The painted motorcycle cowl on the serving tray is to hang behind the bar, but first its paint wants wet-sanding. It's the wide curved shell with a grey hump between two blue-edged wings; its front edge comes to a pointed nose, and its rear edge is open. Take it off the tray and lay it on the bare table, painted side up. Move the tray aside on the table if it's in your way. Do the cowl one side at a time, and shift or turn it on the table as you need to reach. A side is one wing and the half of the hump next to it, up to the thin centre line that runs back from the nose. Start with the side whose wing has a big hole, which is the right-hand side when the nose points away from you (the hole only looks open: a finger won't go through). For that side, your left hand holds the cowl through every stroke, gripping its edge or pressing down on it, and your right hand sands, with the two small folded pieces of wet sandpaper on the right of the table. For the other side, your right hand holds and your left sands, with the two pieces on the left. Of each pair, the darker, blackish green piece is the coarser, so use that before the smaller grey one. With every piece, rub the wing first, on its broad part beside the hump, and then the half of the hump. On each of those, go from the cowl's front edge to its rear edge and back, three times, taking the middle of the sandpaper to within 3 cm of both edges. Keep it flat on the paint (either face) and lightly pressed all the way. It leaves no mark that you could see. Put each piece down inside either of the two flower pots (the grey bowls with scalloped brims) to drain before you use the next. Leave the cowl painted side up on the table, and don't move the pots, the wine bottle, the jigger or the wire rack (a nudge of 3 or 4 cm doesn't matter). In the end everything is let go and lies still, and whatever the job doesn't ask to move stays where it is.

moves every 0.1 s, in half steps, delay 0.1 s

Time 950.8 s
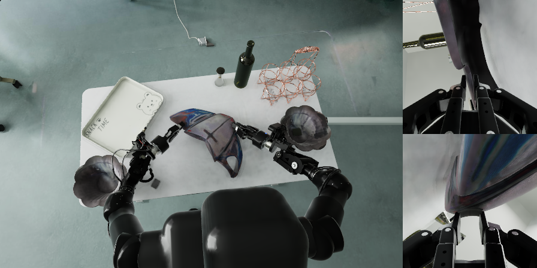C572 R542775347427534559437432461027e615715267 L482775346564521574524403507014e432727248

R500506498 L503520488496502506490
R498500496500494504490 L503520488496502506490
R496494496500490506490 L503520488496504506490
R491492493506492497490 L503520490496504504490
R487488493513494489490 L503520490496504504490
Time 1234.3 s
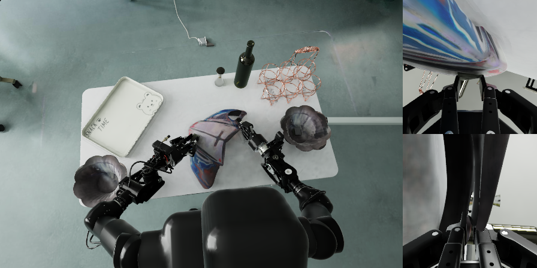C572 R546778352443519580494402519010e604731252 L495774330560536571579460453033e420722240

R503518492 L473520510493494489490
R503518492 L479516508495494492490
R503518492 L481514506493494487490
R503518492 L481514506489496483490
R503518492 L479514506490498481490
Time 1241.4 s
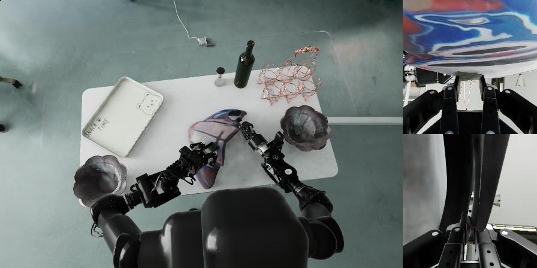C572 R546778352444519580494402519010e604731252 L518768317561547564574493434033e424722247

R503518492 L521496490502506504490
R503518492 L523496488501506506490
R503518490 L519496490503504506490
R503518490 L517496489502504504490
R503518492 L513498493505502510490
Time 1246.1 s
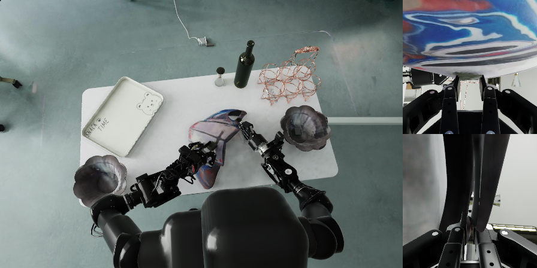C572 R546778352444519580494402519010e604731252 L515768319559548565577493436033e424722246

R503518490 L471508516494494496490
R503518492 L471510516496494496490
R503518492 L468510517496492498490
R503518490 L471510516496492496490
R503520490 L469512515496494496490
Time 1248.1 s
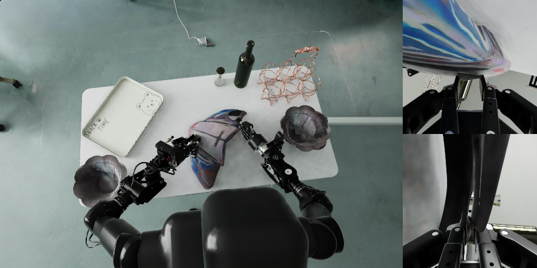C572 R546778352444519580494402519010e604731252 L497773329559538571580467451033e420721240

R503518490 L475518510491492483490
R503518492 L477518508489494485490
R503518492 L479518506491494487490
R503518490 L484516505493496491490
R503520490 L486514505493498487490
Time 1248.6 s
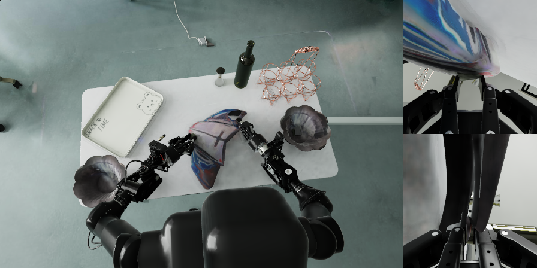C572 R546778352444519580494402519010e604731252 L493775331562534571576453456033e421723240

R503518492 L484514505491498483490
R503518492 L481516506490498481490
R503518490 L490512503493498489490
R503518490 L494510501
R503518492 L500506500
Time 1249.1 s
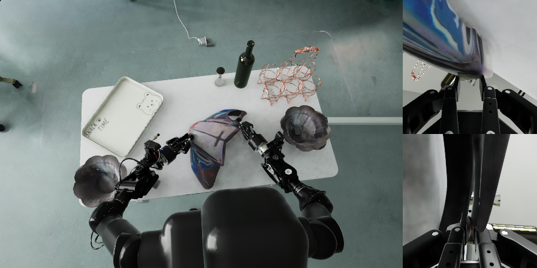C572 R546778352444519580494402519010e604731252 L490777332565530570570441460033e423724240

R503518492 L500506500
R503518490 L500504500
R503518490 L500504500
R503518492 L500504500
R503518492 L500504500
R503518490 L500504500
R503518490 L500504500
R503518492 L500504500
R503518492 L500504500
R503518490 L500504500
R503520490 L500504500
R503518492 L500504500
R503518492 L500504500
R503518490 L500498500
R503518490 L500490500
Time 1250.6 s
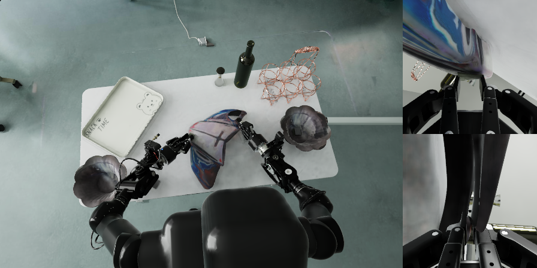C572 R546778352444519580494402519010e604731252 L490777332565530570570441460033e423724240

R503518492 L500470498
R503518492 L498452500
R503518490 L480446494498502506490
R503518490 L461450487491504511490
R503518492 L441458481489506517490
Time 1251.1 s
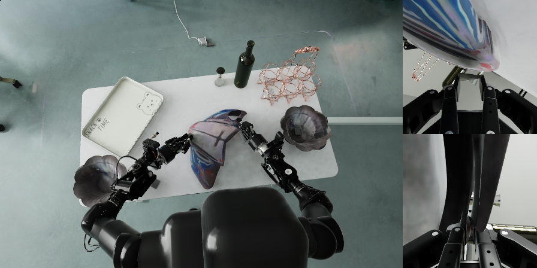C572 R546778352444519580494402519010e604731252 L489771329565535567571441462033e417719238

R503518492 L432466478486508521490
R503518490 L439474481489506517490
R503518490 L439472483489506517490
R503518492 L436474477486506521490
R503518492 L437472483490506519490
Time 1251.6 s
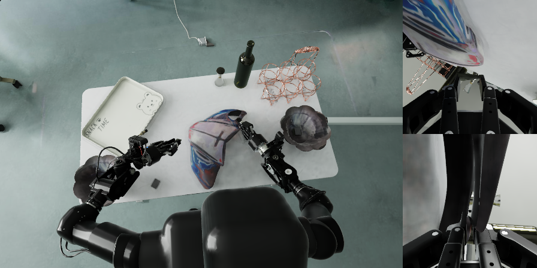C572 R546778352444519580494402519010e604731252 L475766321563555556577446466033e406706236

R503518490 L440474479488506519490
R503518490 L438474477484508519490
R503518492 L441472483489506517490
R503518492 L439472485489506517490
R503520490 L438474477486506519490
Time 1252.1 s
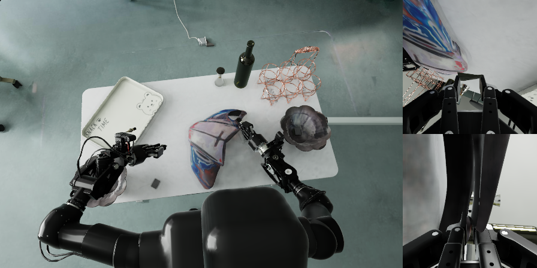C572 R546778352444519580494402519010e604731252 L460762313556572542583454468033e401693234

R503518490 L441474483488506519490
R503518492 L441478481491502517490
R503518492 L436480479493500517490
R503518490 L438484477493500517490e493448487
R503520490 L440486477497496516490e494446481
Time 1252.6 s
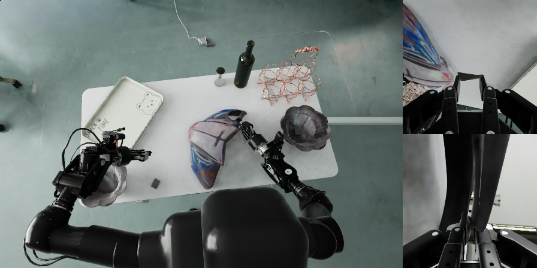C572 R546778352444519580494402519010e604731252 L444759305545584530588463471033e399683232

R503518492 L435482481501492516490
R503518492 L434488476501490516490
R503518492 L434496470501488516490
R503518490 L432498468503486516490
R503520490 L432498468505484516490
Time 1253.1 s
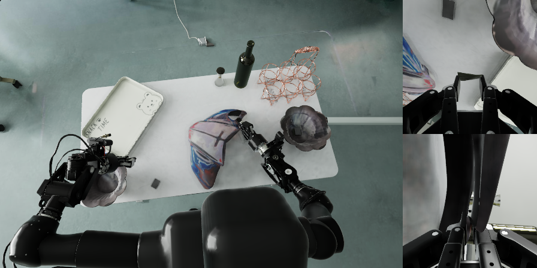C572 R546778352444519580494402519010e604731252 L429757298531590531595475480033e398672225

R503518492 L457498480503490510490
R503518492 L457498480503490510490
R503518490 L446498477505488512490
R503518490 L433500466505484516490
R503518492 L457498480503490510490
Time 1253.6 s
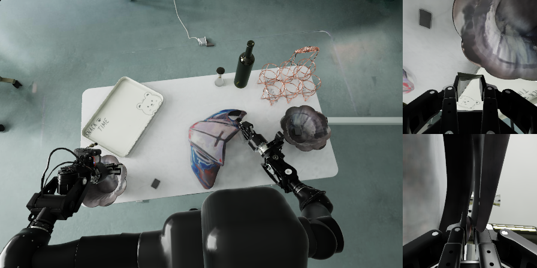C572 R546778352444519580494402519010e604731252 L415758292517592536599486491033e399663218

R503518492 L457500480503490510490
R503518490 L446500477505488512490
R503518490 L438502469503486514490
R503518492 L442512475505486514490
R503518492 L444524477505486512490
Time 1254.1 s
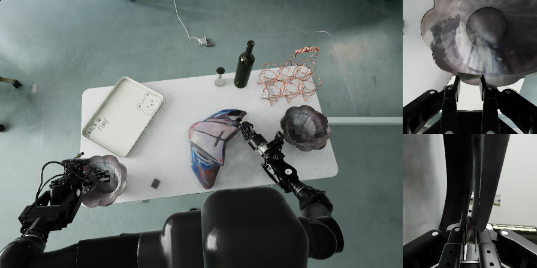C572 R546778352444519580494402519010e604731252 L401759285503592540600496502033e401656215

R503518492 L463540485501490508490
R503518490 L476548496501494506490
R503518490 L495560508
R503518492 L501566510
R503518492 L507562513
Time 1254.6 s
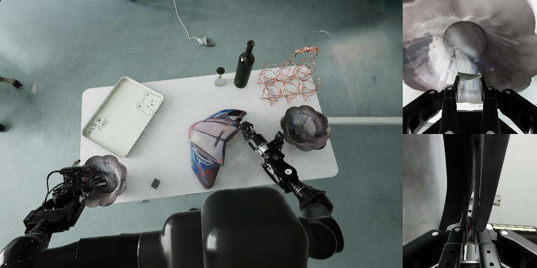C572 R546778352444519580494402519010e604731252 L393771282494591540600503509033e400662217

R503518490 L509552513
R503520490 L507542513
R503518492 L505522510
R503518492 L503518510
R503518492 L501518510
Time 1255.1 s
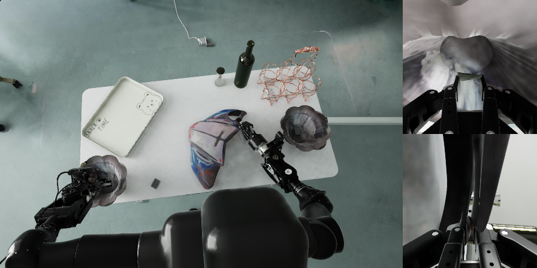C572 R546778352444519580494402519010e604731252 L393782283495591540600502509033e398671220

R503518490 L503518508
R503518490 L501514508
R503518492 L501512510
R503518492 L503512510
R503518490 L503512510
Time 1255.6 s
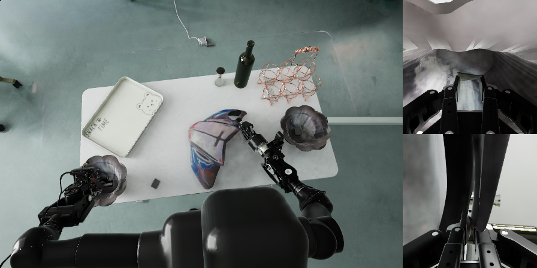C572 R546778352444519580494402519010e604731252 L393786283495591540600502509033e398675222

R503518490 L501512508
R503518492 L501506508
R503518492 L503500506
R503518492 L501496508
R503518490 L501496508
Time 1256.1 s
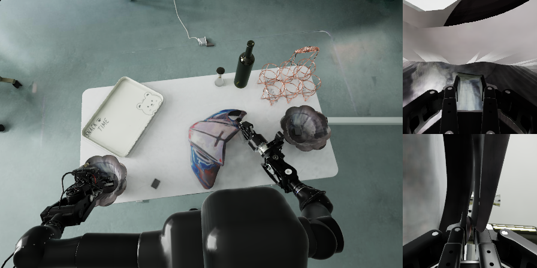C572 R546778352444519580494402519010e604731252 L393789283495591540600502509033e398677222

R503518490 L501496508
R503518492 L501496508
R503518492 L501496506
R503518492 L502498504
R503520490
R503520490
R503518492
R503518492
R503518490
R503520490 L500500500500500500514
R503518492 L500500500500500500514
R503518492 L500500500500500500512
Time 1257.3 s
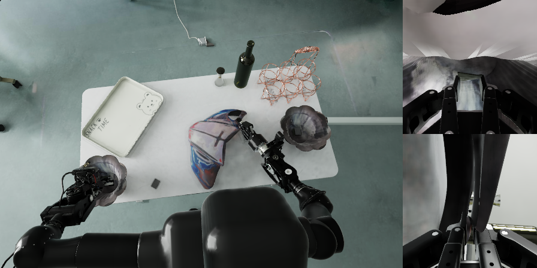C572 R546778352444519580494402519010e604731252 L393788284495591541600502509038e398677222

R503518490
R503518490
R503518492
R503518492
R503518490
R503518490
R503518492
R503518492
R503518490
R503520490
R503518492
R503518492
R503518490
R503520490
R503518492
R503518492
R503518490
R501516492 L500490500
R500514494494498498491 L500482498
R496508496492500497491 L498460496
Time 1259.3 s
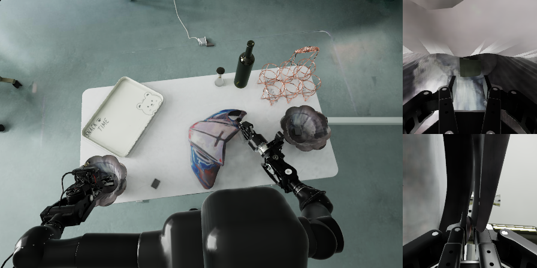C572 R546778353444519580494402519010e604731252 L394787284495591541600502508045e398676222

R492500499492500497491 L499442494
R488492501492500499491 L494428496
R488486503492500499491 L493424493
R490484505 L492442495
R489476509496502502491 L499442494502502500500
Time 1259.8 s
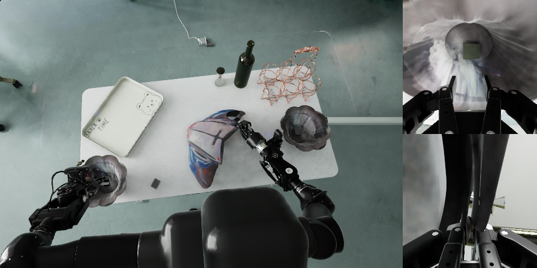C572 R544777353444526579492404526009e605730252 L394773283495591541600502508045e399664218

R487470513496502504491 L507434491504504498500
R487472511 L500452496
R485472513500502502492 L510464495506506500500
R481468516496502502493 L531464491510512497500
R479450514 L546476482516518495500
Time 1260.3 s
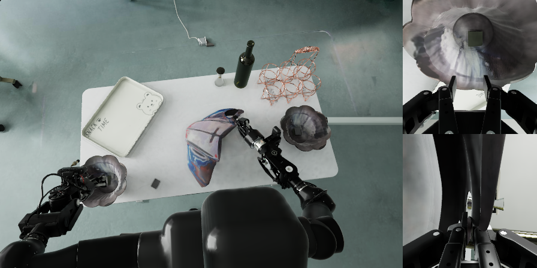C572 R541773354446529579493405531007e605730253 L398761282499589546600499503045e402654215

R485442511 L554488480519522494500
R497436508504502502494 L564500477519526492500
R505436506504506502494 L566502481523526492500
R514452499504516504494 L570506478523526490500
R523470494504526504494 L574506480521528488500
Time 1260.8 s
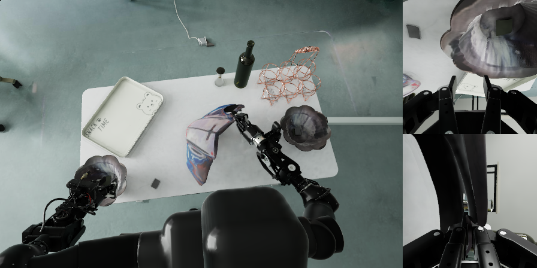C572 R540762355448531580494405532007e607729254 L413759278516578561598496480045e404650214

R513488493502518502494 L574506480521528490500
R498494498502504504494 L570506482523526490500
R498502504 L568508482523526490500
R500508506 L568510482523526490500
R498516504 L568512482521524490500
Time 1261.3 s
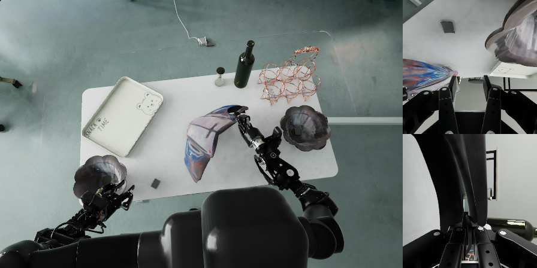C572 R542763354456531584497406533007e606730251 L432759274540561569588495454045e401658216

R496520504 L566514481519524492500
R498520504 L552532482514514495510
R500524502 L543558467506504497510e495578457
R502520498504500500494 L525578466492488499506
R504518496 L513576491490484505500
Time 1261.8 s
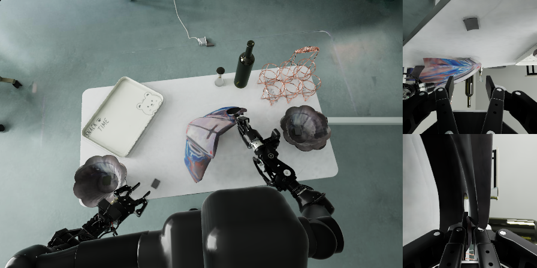C572 R543769354456529585498405531007e604732250 L445766271551550570581499441053e399673212

R502512494 L508562501491486507500
R502510494502500500494 L504560500491484507500
R502508494504498500494 L502564500491482507500
R504510496 L502560500491484507500
R504510496 L504548502492486505500
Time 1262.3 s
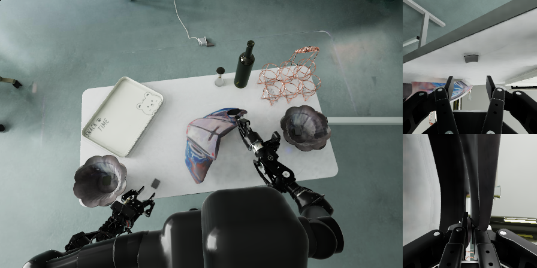C572 R544772353456527586497404529007e604732249 L446782270537560571588501453054e400686207

R504514494504500500514 L502524502496492502500
R507518493506500499512 L502508500
R508518495506500499509e502498504
R506508499508498501500e501496508
R510506503510498499500
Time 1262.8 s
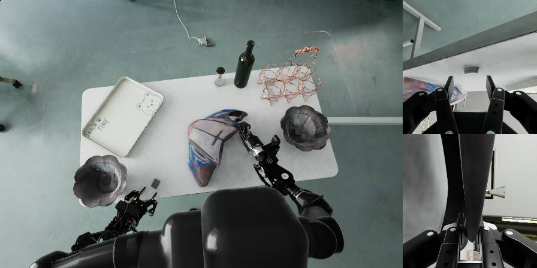C572 R545777351455525586496404526018e603732249 L447787271533562571591501458054e401690206

R510504503508500499500
R504502502
R500498502504494502500
R500498502504490502500
R502498502502482500500
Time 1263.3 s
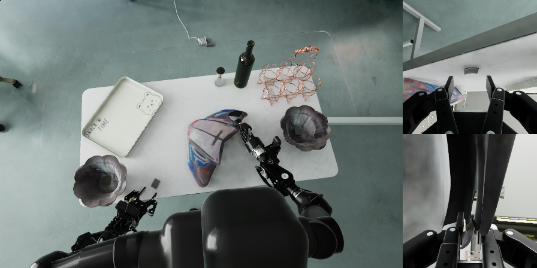C572 R546779351453521585495402522019e603732250 L446787270533562571591501458054e401691206

R502498502500476500500
R506498502500486498481
R506498504502498498481
R506504502500502498490
R506504500498502500490
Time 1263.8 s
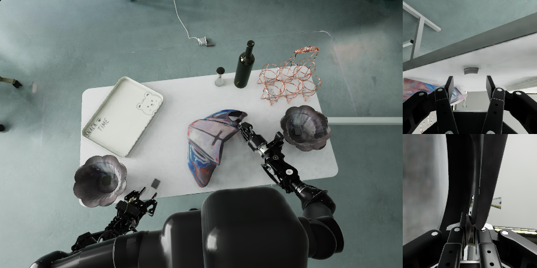C572 R545778351443520579493402520011e606730253 L446787270533562571591501458054e401691206

R506504500498500500490
R506506500
R506508500
R506510500
R506510500
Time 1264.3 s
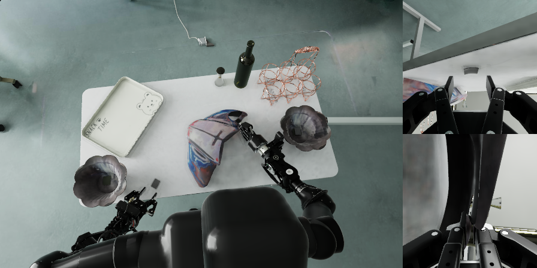C572 R545778351442520579493402520010e605730253 L446787270533562571591501458054e401691206

R506512500
R506516500
R506518499
R506520499
R506520497
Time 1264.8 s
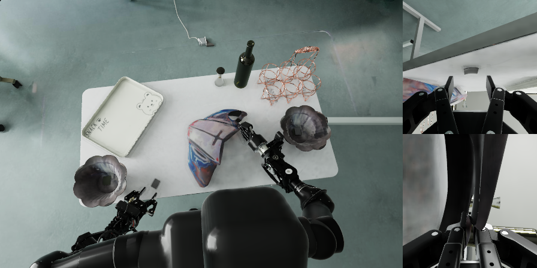C572 R545778352442519579494402519010e605730253 L446787270533562571591501458054e401691206

R506520497
R506520495496502496491
R506520495496502496491
R506520495496502496491
R506520495494500496491
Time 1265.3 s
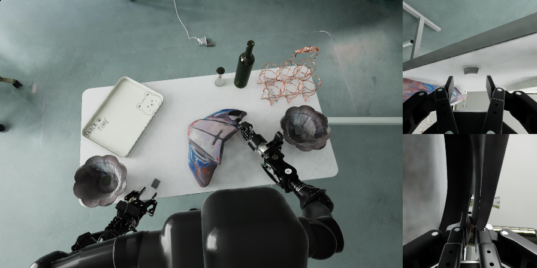C572 R545778352443518580494402518010e604730253 L446787270533562571591501458054e401691206

R506520495494500496491
R506520495
R506520495
R506520495
R506520495
R506520495
R506520495
R506520495 L501500506
R506520495 L505502512
R506520495 L512506523
R506520495 L515508531
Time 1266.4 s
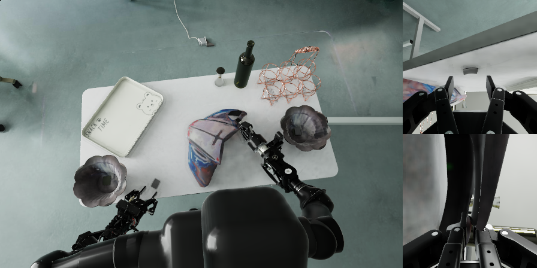C572 R545778352443518580494402518010e604730253 L447788272532562571591501458054e402692206

R506520495 L512504527
R506520495 L510504521
R506520495 L508506519
R506520495 L508506519e499510518
R506520495 L507506515e498508520
